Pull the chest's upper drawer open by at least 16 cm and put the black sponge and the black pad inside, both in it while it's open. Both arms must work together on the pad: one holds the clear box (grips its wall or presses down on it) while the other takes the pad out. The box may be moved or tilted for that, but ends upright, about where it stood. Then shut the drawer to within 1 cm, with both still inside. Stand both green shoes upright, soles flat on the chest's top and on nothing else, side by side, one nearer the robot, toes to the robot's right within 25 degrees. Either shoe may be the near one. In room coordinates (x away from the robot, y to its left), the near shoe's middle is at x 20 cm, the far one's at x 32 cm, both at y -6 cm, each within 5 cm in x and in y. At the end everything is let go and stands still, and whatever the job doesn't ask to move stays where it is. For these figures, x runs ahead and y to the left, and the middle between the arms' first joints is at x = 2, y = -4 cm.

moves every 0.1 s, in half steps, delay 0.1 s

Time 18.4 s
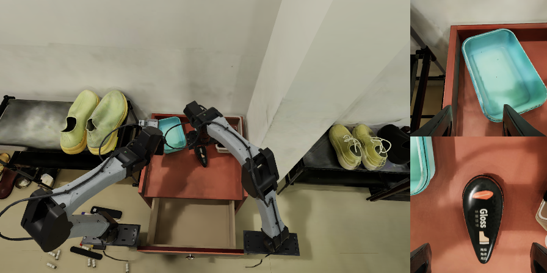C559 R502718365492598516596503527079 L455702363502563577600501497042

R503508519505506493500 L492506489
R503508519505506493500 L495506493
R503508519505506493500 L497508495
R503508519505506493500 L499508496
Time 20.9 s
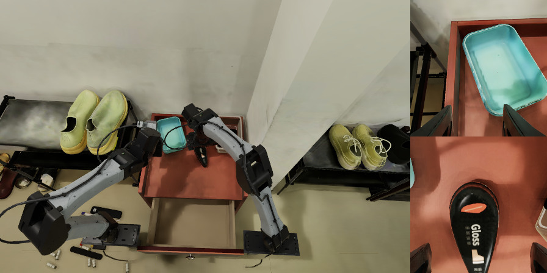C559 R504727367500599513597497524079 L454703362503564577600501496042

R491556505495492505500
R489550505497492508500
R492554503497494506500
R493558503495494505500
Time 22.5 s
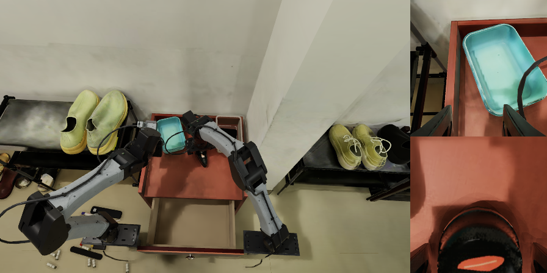C559 R502740369501599512596496527079 L454703362502564577600501496042

R499518492493496505500
R499516492493496505500
R499516492493496505500
R499516492493496505500
R499516492495496505500
R499516494495496505500
R501516494495496503500
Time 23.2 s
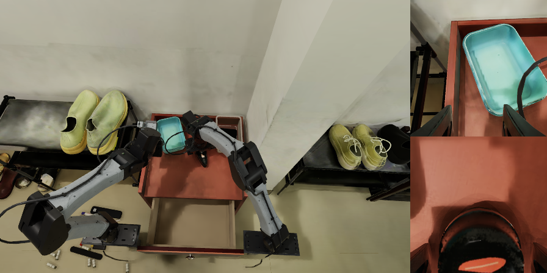C559 R502741369500599512596497527079 L454703362502564577600501496042

R501510496495496503500
R501510496495496503500
R501510496
R503510496
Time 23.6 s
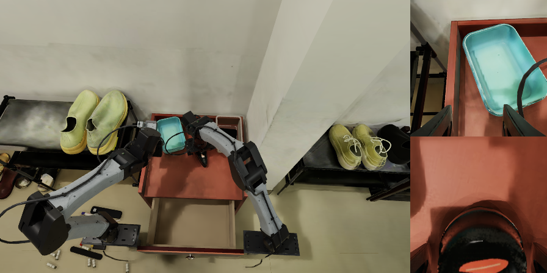C559 R502741368500599511596497528079 L454703362502564577600501496042

R503510496
R503510496
R503510496
R503510496495498503495
R503510496498500502495
R504510499498500502491
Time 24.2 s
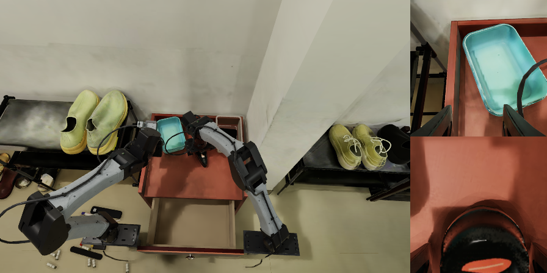C559 R501741368499599511596498529075 L454703362502564577600501496042

R504510499498500502491
R504510499498500502491
R504510499498500502491
R504510499498500502491
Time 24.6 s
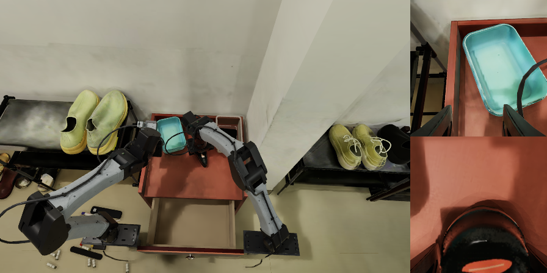C559 R501741368499599511596498529062 L454703362502564577600501496041

R504510499498500502491
R504510499498500502491
R504508499498500502491
R505506497498500500491
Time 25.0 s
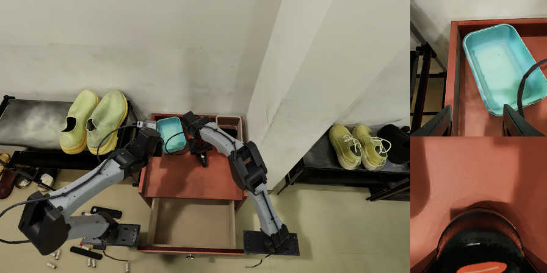C559 R501742368498599510596499529050 L454703362502564577600501496041

R507506497498500500491
R505506497498500498491
R505506497498500498495
R507506497498500498495
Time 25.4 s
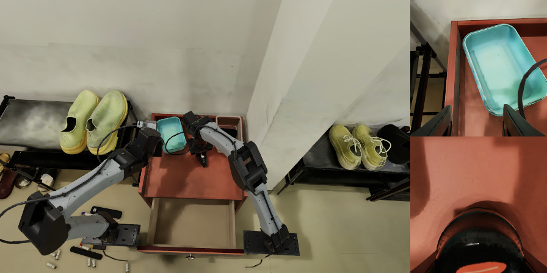C559 R501742368498599510596499529049 L454703362502564577600501496041

R505506497498500498495
R505506497498500500506
R505506497
R505506497
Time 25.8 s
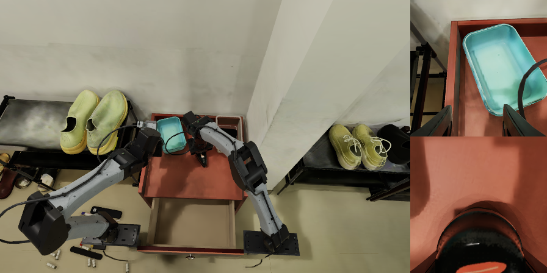C559 R501742368498599510596499529049 L454703362502564577600501496041

R507488497
R507468495
R507450493500498498500
R507430491
R509402481504494501500
R510378475510492503500
R508364473513490506500
R508362471515490508500
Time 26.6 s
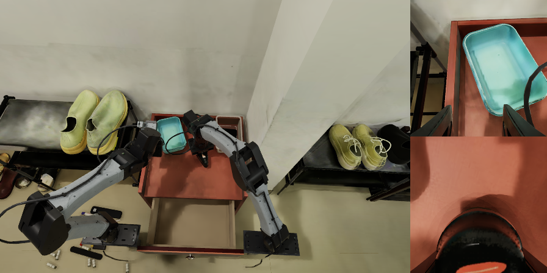C559 R503734366498599510595499531049 L454703362502564577600501496041

R510396473510494503500
R510436475504496499500
R507462479
R505466482
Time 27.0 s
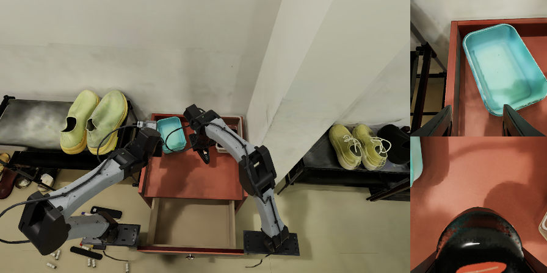C559 R503725365495599513595500532049 L454703362502564577600501496041

R502466484
R502464484
R500464488
R501466494506498501500
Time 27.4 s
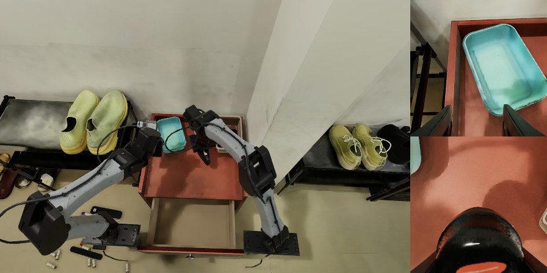C559 R503725364496599512595500532049 L454703362502564577600501496041

R502468500506498501500
R502470500508498501500
R502470500508500501500
R502470502508500503500
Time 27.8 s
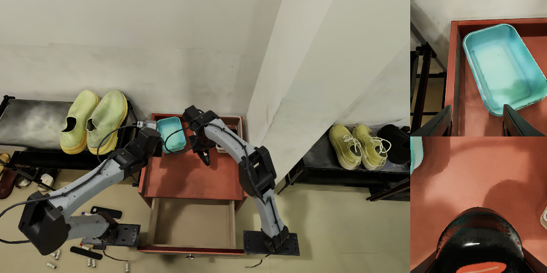C559 R503725363496599512594500533049 L454703362502564577600501496041

R502472502506500501500
R502474502506500501500
R502476502506500501500
R502476502506500501500
R502476502506500501500
R502476502506500501500
R502476502506500501500
R502476502506500501500
R502476502506500501500
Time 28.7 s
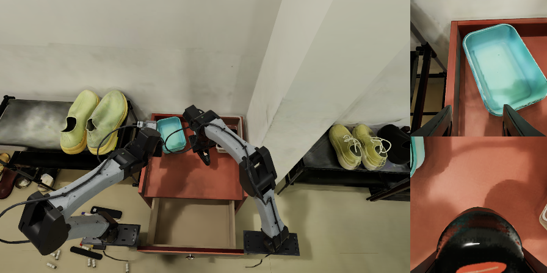C559 R503724363496599512594500533049 L454703362502564577600501496041

R502480502
R500486502
R500496502
hold
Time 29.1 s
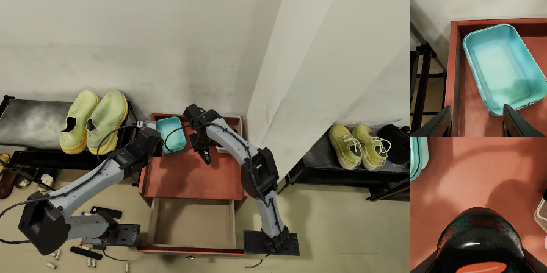C559 R504721363496599514594500533049 L454703362502564577600501496041

hold
R507500477502488500500
R519498454502476502500
R532496420503460505500
R531490410509448509500
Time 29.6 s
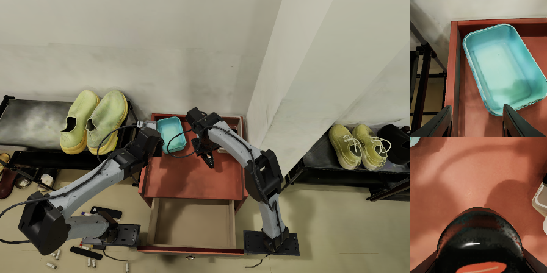C559 R509721354498599511591497541049 L454703362502564577600501496041

R528490401510440514500
R522494400510436516500
R520498400508432515500 L534500503
R519502398506432515500 L568502504502500498500
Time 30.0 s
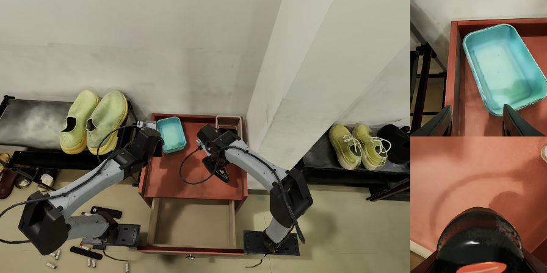C559 R519718335493599514575497566049 L454703362502564576600501496041

R519510394504430515500 L616502509505500497500
R518516389502430516500 L649488515509496491500
R516528387502430516500 L659476521514492488500
R513536385500430516500 L656474523516486486500
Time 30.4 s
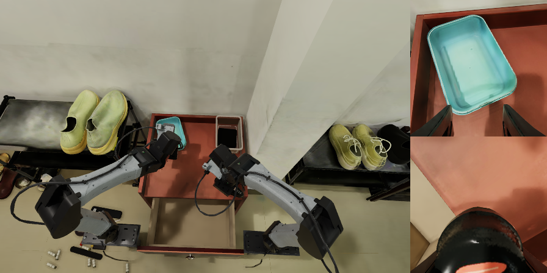C559 R526718318486598513553497585049 L473707362506566575600502491041

R506546388500432516500 L650486524516484488500
R501552393498434516500 L648498523514484490500
R496548415496446516500 L642514524514486490500
R492540432496456516500 L638526526511486492500
